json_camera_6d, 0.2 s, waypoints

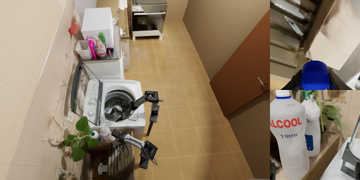R -209 269 1330, -74 62 -24, -66 -64 40, 97. L -128 481 1311, -12 43 90, -56 -77 29, 30. Camera 1939, 0 -52 -85
{"right": {"position": [-0.209, 0.269, 1.330], "rotation": [-0.091, -0.456, -0.885, -0.662, -0.637, 0.396], "gripper": 0.097}, "left": {"position": [-0.128, 0.481, 1.311], "rotation": [-0.816, 0.470, -0.338, -0.565, -0.773, 0.290], "gripper": 0.030}}

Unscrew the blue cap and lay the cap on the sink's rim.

{"right": {"position": [-0.198, 0.233, 1.346], "rotation": [-0.178, -0.410, -0.895, -0.607, -0.670, 0.427], "gripper": 0.098}, "left": {"position": [-0.143, 0.475, 1.345], "rotation": [-0.803, 0.471, -0.365, -0.571, -0.783, 0.247], "gripper": 0.014}}
